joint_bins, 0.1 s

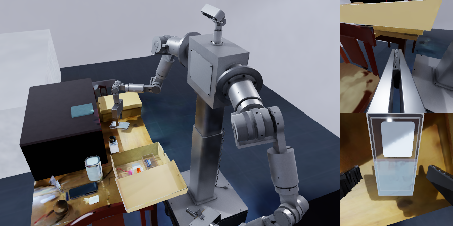R joints 99 -63 -51 -69 8 91 4, 454 -669 58, 0 0 -100, -50 -87 0, 96. L joints 105 56 -41 -56 -4 -49 -5, 283 339 68, 36 -90 -24, -93 -37 0, 0. Torso joints 238. Base. Camera 700 1113 1333, -30 -77 -56, -93 37 0

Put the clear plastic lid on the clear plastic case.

128 128 128 134 128 122 127 255 128 128 128 128 128 128 128 0 128 128 128 128
